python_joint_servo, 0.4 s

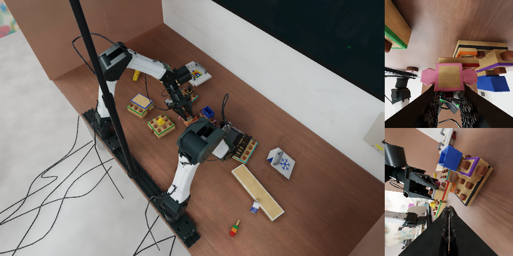R joints 8 112 43 19 -65 22, 334 -49 69, 16 93 -34, 31 -37 -88, 0. L joints -13 109 65 -35 44 -106, 328 56 81, 0 -72 -69, 100 -2 1, 31. Camera -168 -549 1070, 38 44 -81, 76 -65 0
right.servo_j([0.136, 1.949, 0.751, 0.335, -1.126, 0.388])
right.gripper.move(0.000)
left.servo_j([-0.218, 1.901, 1.137, -0.603, 0.771, -1.858])
left.gripper.move(0.031)

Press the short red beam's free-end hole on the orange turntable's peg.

left.servo_j([-0.220, 1.910, 1.117, -0.591, 0.735, -1.886])
left.gripper.move(0.000)
